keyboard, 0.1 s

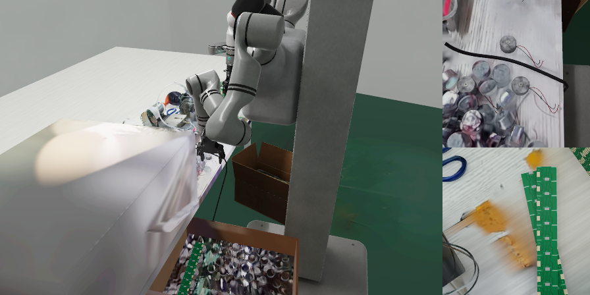R 44 601 1555, -3 100 1, 76 1 65, 50. L -34 658 1094, 8 95 31, 97 0 -24, 59. Camera 721, 0 49 87, 100 0 0

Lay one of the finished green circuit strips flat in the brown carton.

R> d2 f2 s2 l1 x1 L> d1 f1 e1 x1
